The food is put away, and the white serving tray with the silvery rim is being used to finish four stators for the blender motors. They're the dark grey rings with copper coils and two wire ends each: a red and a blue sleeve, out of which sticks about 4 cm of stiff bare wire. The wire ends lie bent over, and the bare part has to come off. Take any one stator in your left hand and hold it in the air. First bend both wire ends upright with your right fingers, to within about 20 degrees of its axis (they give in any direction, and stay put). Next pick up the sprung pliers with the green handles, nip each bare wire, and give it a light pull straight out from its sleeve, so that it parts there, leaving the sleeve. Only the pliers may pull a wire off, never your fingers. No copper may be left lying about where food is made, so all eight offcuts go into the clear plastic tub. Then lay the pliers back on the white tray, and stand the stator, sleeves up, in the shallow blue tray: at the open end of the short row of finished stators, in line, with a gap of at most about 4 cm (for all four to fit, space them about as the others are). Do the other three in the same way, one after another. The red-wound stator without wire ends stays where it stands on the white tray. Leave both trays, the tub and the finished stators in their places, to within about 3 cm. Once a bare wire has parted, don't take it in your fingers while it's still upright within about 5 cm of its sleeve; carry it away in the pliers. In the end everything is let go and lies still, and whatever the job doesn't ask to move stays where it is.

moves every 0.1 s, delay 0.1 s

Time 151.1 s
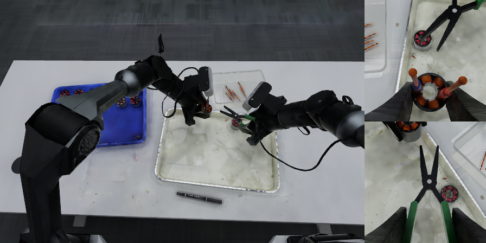C561 R545650331457583536563499578047 L518654343562579498497499400034

R482470517507483513500
R486477512505489510500
R492484507504495506500
R497490504502499503500
R499492504
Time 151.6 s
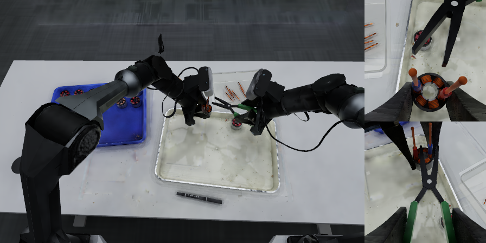C561 R540642335439574529546502589047 L518654343562579498497499400034

R499492504
R499492504
R499493503
R499496502
R500497501
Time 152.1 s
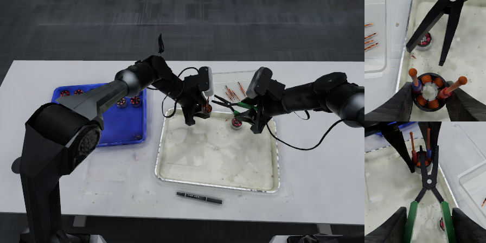C561 R540641336439573530546502589047 L518654343562579498497499400034

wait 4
R494502502
R489505504
R486505507
R485506508
R491505507
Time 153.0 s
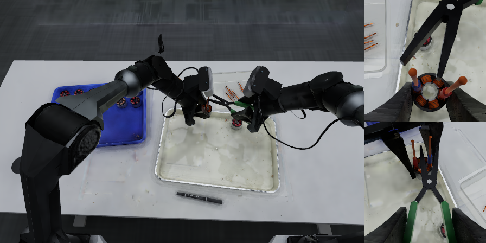C561 R537641337438572530545502589047 L518654343562579498497499400034

R495504505
R498504503500501499490
R499504503
R500504503500501499460
R500504502500501499460
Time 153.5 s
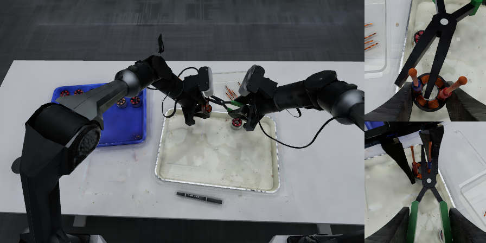C561 R536641338438572530545502589035 L518654343562579498497499400034

R500503502500501499471
R500503501500500499471
R500503500500500500471
R500495500
R501487499
